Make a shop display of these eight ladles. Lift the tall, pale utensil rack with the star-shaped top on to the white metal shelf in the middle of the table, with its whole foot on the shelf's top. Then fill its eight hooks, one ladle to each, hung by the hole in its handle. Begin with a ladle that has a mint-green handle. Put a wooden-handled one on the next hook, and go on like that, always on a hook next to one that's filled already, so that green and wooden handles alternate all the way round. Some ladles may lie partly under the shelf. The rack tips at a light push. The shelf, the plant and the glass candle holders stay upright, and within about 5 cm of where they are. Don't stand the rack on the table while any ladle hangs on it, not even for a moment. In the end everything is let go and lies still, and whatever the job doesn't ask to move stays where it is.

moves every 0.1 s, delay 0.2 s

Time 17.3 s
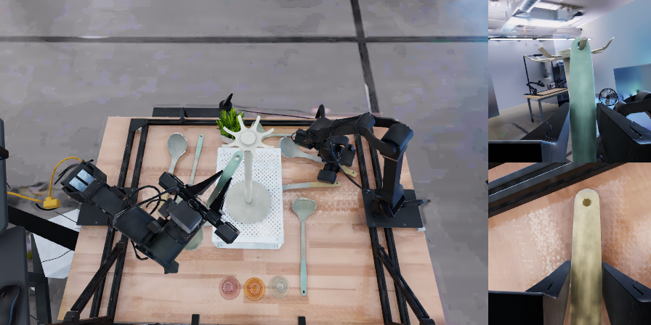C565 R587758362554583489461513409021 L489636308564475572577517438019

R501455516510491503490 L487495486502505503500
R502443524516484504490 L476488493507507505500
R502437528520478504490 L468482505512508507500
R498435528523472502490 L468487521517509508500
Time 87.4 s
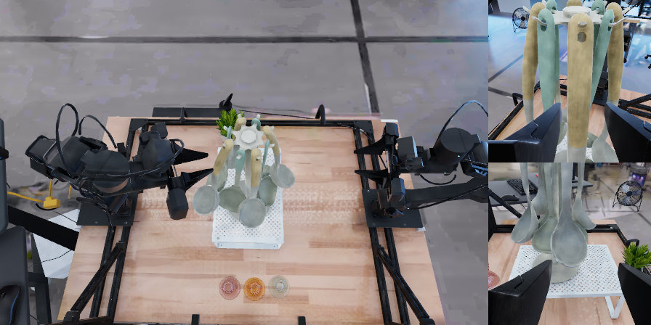C565 R564665327404525512512500599049 L478636313590531531533499405031

L461533512499516501511
L461536511499516500508
L460539510500515498510
L459541506501514497506
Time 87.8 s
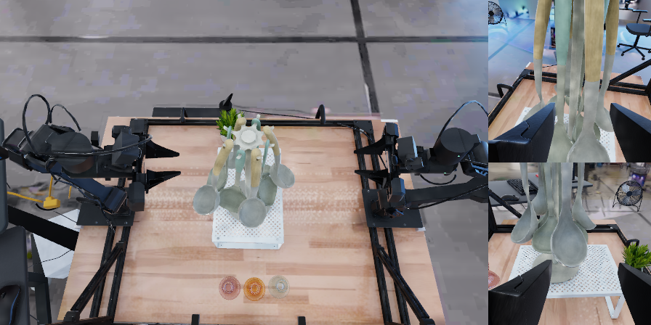C565 R564665327404525512512500599049 L461645317594533513514498401042

L465538502502511496500
L470533500502509496500
L478523499501506497500
L485517498501504498500
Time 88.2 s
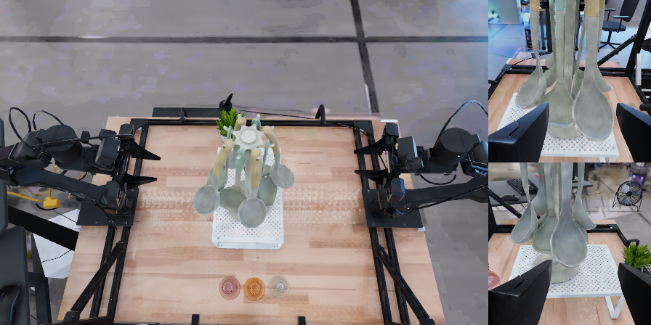C565 R564665327404525512512500599049 L445660320596529497497498400049

L491509499
L496507499
L498502499
hold
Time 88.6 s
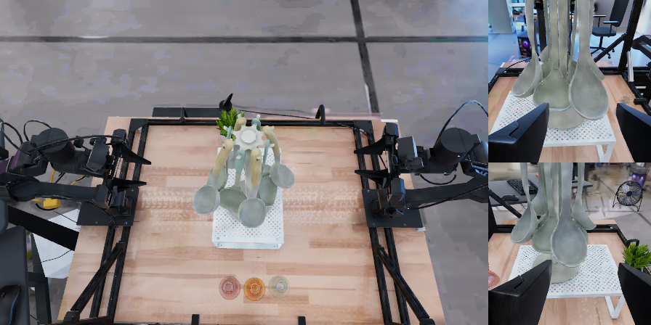C565 R564665327404525512512500599049 L439665320597525492492499400049

hold
hold
hold
hold
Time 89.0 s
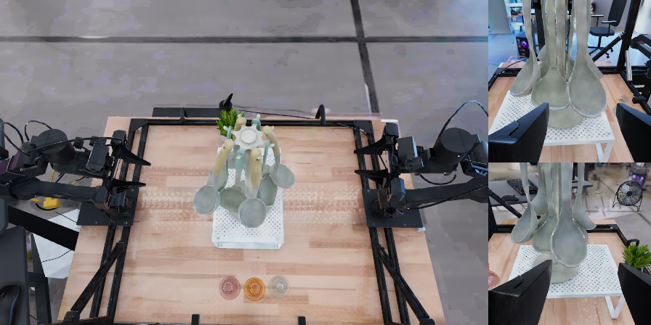C565 R564665327404525512512500599049 L438665319597525492491500400049

hold
hold
hold
hold
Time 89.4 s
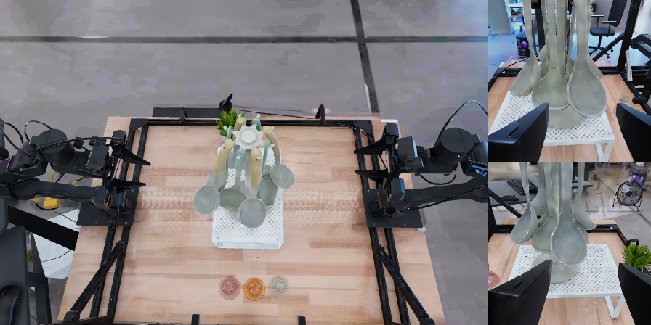C565 R564665327404525512512500599049 L438665319597525492492500400049

hold
hold
hold
hold
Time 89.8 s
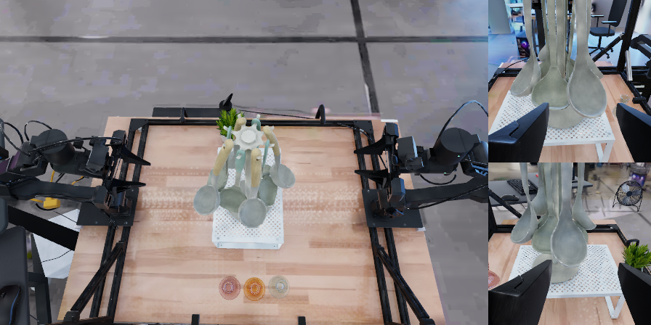C565 R564665327404525512512500599049 L438665319597525492492500400049

hold
hold
hold
hold
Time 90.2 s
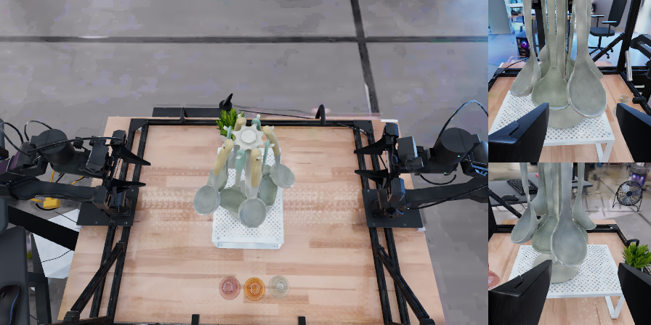C565 R564665327404525512512500599049 L438665319597524492492500400049

done
